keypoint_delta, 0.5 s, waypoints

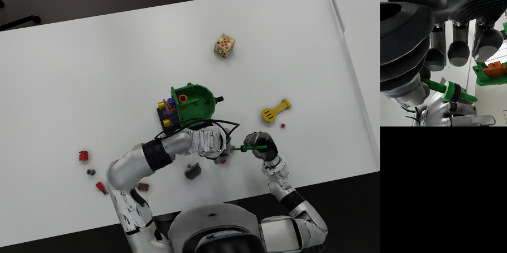R 173 656 103, -68 -68 -29, 17 24 -96, 7, tips -6 -87 129, -8 -108 129, 2 -77 89, 16 -82 84, 33 -86 75. L 47 670 95, -52 85 -6, 84 52 16, 25, tips -5 77 133, -7 115 132, 3 80 84, 18 83 80, 32 84 73. Camera 864, 0 97 24, 100 0 0

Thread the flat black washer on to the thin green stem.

R469527476477527505474522519t500500500i500500500r500500500 L504500502489494501498497502t500499500i500500500r500500500
